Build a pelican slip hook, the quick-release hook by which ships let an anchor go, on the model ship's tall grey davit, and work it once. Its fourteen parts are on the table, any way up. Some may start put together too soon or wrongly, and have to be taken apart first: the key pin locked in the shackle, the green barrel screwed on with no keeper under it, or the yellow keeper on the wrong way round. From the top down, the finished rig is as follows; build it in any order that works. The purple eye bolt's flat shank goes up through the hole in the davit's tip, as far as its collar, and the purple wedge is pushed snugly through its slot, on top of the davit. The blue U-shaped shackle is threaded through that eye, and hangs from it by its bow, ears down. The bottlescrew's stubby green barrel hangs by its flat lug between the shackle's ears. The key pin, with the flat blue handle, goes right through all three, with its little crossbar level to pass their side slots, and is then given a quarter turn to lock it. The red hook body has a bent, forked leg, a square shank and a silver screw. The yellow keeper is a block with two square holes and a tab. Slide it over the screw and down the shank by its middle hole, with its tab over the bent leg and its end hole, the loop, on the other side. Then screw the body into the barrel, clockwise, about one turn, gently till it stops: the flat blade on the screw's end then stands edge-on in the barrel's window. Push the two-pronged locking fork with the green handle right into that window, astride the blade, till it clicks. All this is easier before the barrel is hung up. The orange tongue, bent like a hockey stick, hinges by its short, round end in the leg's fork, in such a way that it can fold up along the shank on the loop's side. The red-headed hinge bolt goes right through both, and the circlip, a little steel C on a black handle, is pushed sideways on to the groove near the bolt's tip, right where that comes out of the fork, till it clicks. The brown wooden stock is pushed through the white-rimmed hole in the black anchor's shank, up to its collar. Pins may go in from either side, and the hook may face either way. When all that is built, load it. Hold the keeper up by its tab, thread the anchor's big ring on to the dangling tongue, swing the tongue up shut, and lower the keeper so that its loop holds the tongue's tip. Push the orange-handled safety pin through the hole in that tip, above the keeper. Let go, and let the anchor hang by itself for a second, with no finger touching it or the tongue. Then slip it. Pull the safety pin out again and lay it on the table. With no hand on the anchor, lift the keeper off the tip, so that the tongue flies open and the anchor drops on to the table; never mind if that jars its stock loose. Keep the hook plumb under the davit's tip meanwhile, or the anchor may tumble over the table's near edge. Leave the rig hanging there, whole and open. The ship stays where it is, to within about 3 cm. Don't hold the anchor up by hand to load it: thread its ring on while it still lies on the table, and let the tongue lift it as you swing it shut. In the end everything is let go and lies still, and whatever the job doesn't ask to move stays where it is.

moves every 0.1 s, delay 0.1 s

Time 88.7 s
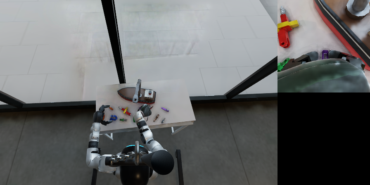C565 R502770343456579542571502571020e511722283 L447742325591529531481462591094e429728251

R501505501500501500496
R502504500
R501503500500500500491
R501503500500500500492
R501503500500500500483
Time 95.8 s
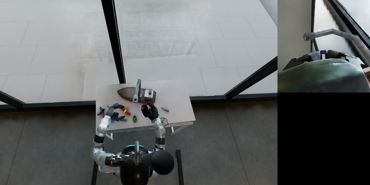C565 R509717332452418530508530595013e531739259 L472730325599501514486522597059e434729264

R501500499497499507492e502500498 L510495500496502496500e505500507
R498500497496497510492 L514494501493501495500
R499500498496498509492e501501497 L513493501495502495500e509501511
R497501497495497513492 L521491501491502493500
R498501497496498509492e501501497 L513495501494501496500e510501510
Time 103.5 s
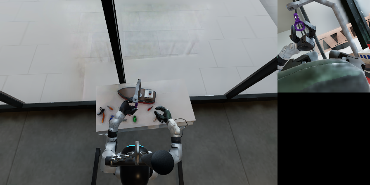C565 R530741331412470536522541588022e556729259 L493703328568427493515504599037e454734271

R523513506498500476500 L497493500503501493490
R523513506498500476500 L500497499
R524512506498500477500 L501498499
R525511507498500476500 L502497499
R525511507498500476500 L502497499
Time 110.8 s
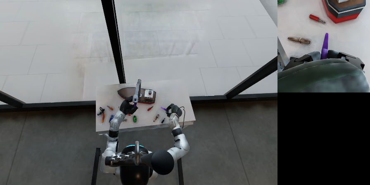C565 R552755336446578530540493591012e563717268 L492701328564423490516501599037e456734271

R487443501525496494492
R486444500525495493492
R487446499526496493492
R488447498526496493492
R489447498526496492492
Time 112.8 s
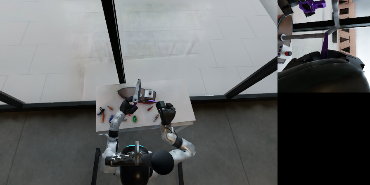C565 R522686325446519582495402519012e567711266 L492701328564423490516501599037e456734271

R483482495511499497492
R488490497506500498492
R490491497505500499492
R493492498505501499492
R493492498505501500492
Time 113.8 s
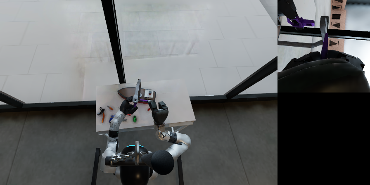C565 R512681324444514582490401509012e562710276 L492701328564423490516501599037e456734271

R503492498505502500492
R502492498504501501492
R502492499504501501492
R502493499503501501492
R502493499503500500492
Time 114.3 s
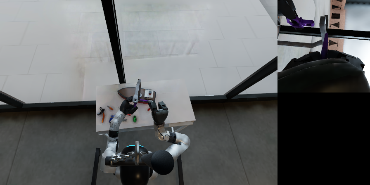C565 R513680324445512583490401508012e561711276 L492701328564423490516501599037e456734271

R501495499
R501497499
hold
hold
hold
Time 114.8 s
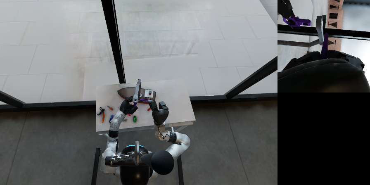C565 R513678324445510583490401505012e562711276 L492701328564423490516501599037e456734271

hold
hold
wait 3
L500498500501502499490
L501497500502504497490
L501496500501504498490
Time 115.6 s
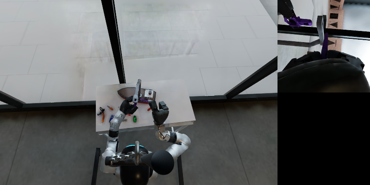C565 R513679324445511583490401506012e562711276 L492701327563423489517500599037e456734271

L500496500
L499494500
L499493500
L499495500
L499498500
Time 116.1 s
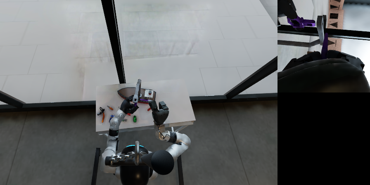C565 R513679324445511583490401506012e562711276 L493699327562422487520499598037e456733272

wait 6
L499499500
L499498500501500499490
L499495500
L500493500
L500494500
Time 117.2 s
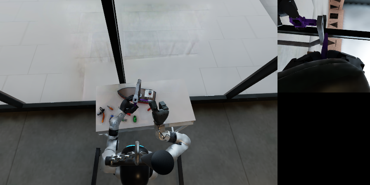C565 R513679324445511583490401506012e562711276 L493697327561422486520498598037e456733273

L500494500
L500494500
L500494500
L500494500
L500493500
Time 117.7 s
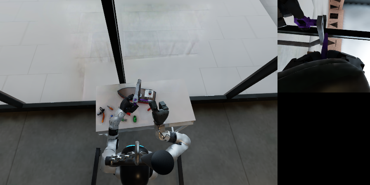C565 R513679324445511583490401506012e562711276 L493694328561422486520498598037e456732274

L500494500
L500494500
L500494500
L500495500
L500496500
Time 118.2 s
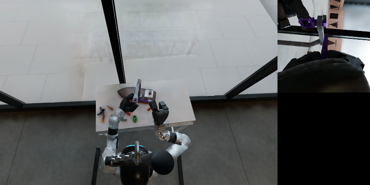C565 R513679324445511583490401506012e562711276 L493692328561422486519498598037e456731275

L500496500
L500495500
L500495500
L500497500
hold
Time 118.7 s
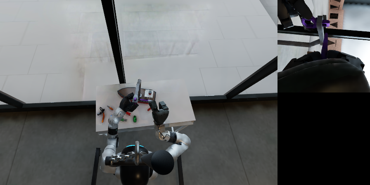C565 R513679324445511583490401506012e562710276 L493690328561422486520498598037e456730276

hold
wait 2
R498501500497500496492
R497502499494500492492
R494502499494500493492
R492503500497499497492
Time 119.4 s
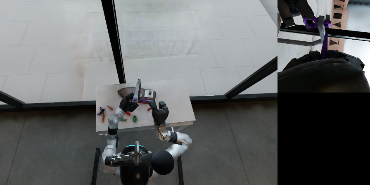C565 R512679324446518582483402510012e562708277 L493690328561422486520498598037e456730276

R492502501
R492502501
R492501502
R493501502
R496501501e493506504
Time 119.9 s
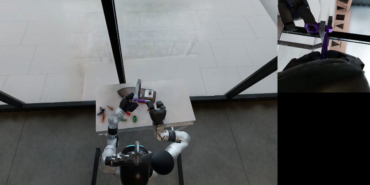C565 R509679324445519582483402511012e561707279 L493690328561422486520498598037e456730276

R498501500e495506502
hold
hold
hold
hold
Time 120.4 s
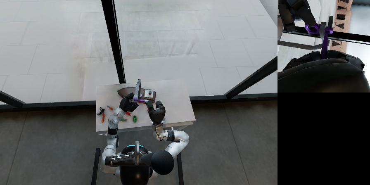C565 R509680324446519582482402511012e559709280 L493690328561422487520498598037e456730276

R499499500500501500492
R498499501
R496500501
R493501501
R494501501
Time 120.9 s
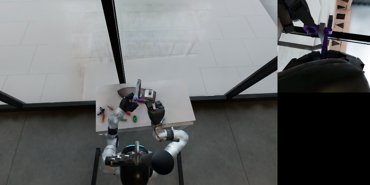C565 R508679324446519582483402511012e558709281 L493690328561422487520498598037e456730276

R494502501e492507505
R493502501e491508504
R495501501
R495500501
R493501501
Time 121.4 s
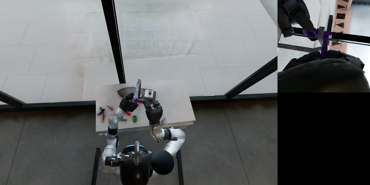C565 R505680325446519582483402511012e555710283 L493690328561422487520498598037e456730276

R493501501
R494501501
R493501501e490506504
R494501500e491508502
R495500500
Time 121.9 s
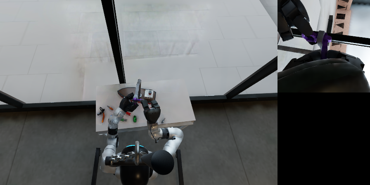C565 R502680325446519582483402511012e552711285 L493690328561422487520498598037e456730276

R495500500
R493501501
R493501501
R494501500
R500500500500500500492
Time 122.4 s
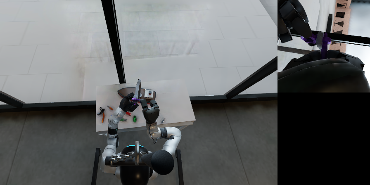C565 R501680326448518583484402511012e550712286 L492690328561422487519498598037e456730276

hold
hold
hold
hold
R497500501500498500492
R495501502500495500492
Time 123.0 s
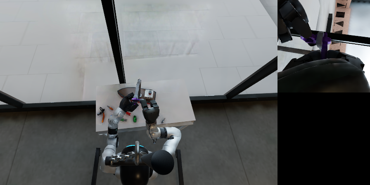C565 R501680326447518583484402511012e550712286 L492690328561422487519499598037e456730276

R494501500500500500492
R494500498500506499492
R496501498500505499492
R497502499500498499492e498509496
R497501499500495499492e501512493
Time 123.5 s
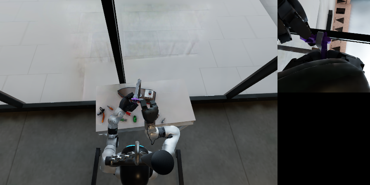C565 R501680326450517585485402511012e548712288 L492690328561422486519498598037e456730276

R497500500500496499492
R497499499
R497500499
R497500499
R497500499
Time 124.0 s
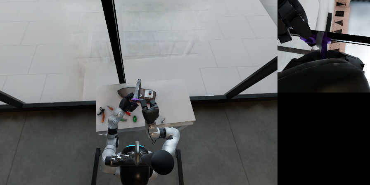C565 R501680326448517584484402510012e549714286 L492690328561422486519498598037e456730276

R497500499
R497500499
R495500500500497500492
R494501500499495500492
R494501499500500499492
R495501497500506499492
R496501498500504499492
R497502499500498499492e498508496
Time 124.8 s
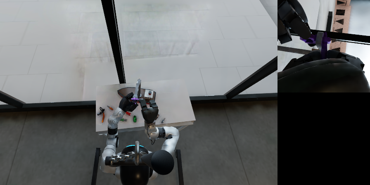C565 R500680326451518586485402512012e548714287 L492690328561422487519498598037e456730276

R496501499500495499492e501510494
R496501499500496499492
R496500499
R496501499
R496501498
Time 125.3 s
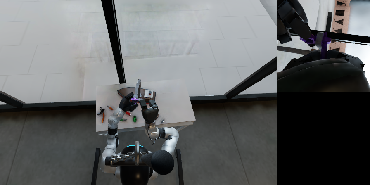C565 R500680326449517584484402511012e547715286 L492690328561422487519498598037e456730276

R496500498
R496500498
R496501499
R497501498 L500501499
R498501498 L499502499
R499501497500499500521 L499503498499500500523
R500501497500499500521 L498503498499500500523
R499501498500499500516 L499503498499500500518
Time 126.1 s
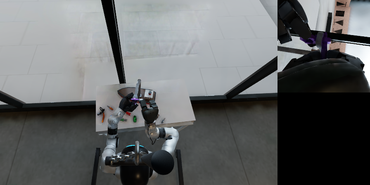C565 R499680325447518583483402510016e548715286 L492689327560421486519497598041e456730276

R503501500500501501510 L499505500499500501511
R504502501500501501507 L499506501498500501508
R504501501500502501506 L499507501498500502507
R504500501500502501505 L499507501498500502506
R504500501500502501505 L499506501498500501505
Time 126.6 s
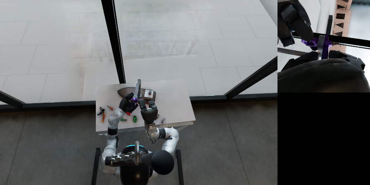C565 R499681325447518583483402511021e548716285 L492689327560422485520497598047e456731276

R502500500500501500505 L499505501498499501505
R501500500500500500505 L499503501499499501505
L500502501499499501505
L500500501500500500505
hold
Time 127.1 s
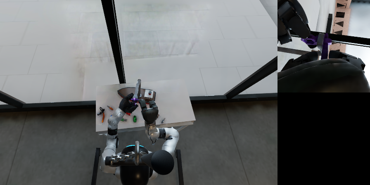C565 R500680325448518583483402511022e548716285 L492690327561422487519499598048e456731276

hold
hold
hold
hold
R508498488
R516496475499500499500
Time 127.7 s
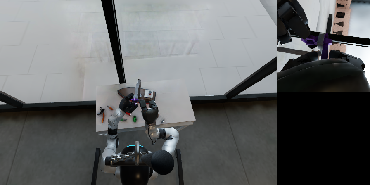C565 R500681325447519583483402511022e549715285 L492690327561422487520499598048e456731276

R514495477
R510501483493497497500
R509508490486496493500e516496489 L500500500
R510511492481494491500e504524477
R508511494480493492500
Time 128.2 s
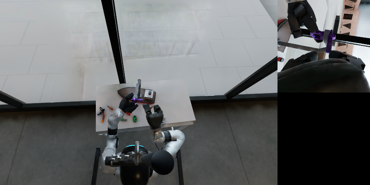C565 R506683318446535577476406526022e554715281 L492690327561422487520498598048e456731276

R510506495482493492500 L500501500
R511503496484494491500
R509507496482493493500 L491512501
R507513497480492496500 L482524503
R505514498478491499500 L477532503501496507500
